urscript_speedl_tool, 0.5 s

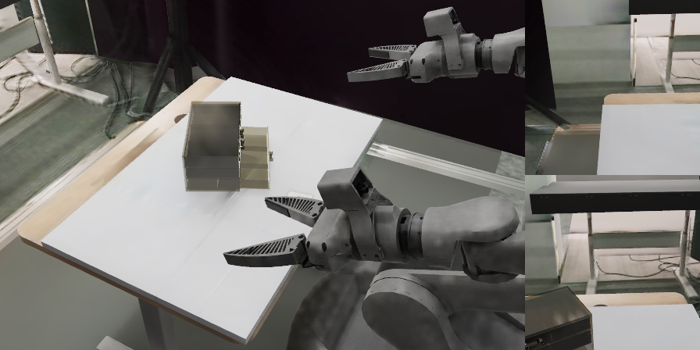R 226 540 1030, -83 33 45, 48 1 88, 119. L -9 570 555, -82 39 41, 45 0 89, 119. Camera 811, 1 64 77, 100 -1 0

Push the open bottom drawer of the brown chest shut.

speedl(in_tool([-0.041, 0.004, 0.065, 0.27, -0.06, -0.14]), a=5) # right
rq_move(155) # right
speedl(in_tool([0.006, 0.068, 0.067, -0.29, -0.07, 0.15]), a=5) # left
rq_move(101) # left
